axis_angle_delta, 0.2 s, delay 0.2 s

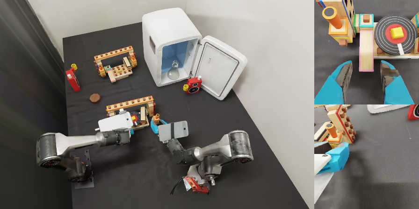R 256 -66 77, 82 30 -48, 22 -95 -21, 30. L 205 107 60, 48 12 -87, 25 -97 0, 54. Camera -191 -45 1030, 51 -3 -86, -3 -100 1

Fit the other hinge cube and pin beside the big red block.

right position: 2.8 1.2 -0.7; rotation: -0.97 -0.21 0.11 13.1; gripper: 0.0
left position: 0.0 0.0 0.0; gripper: 5.6
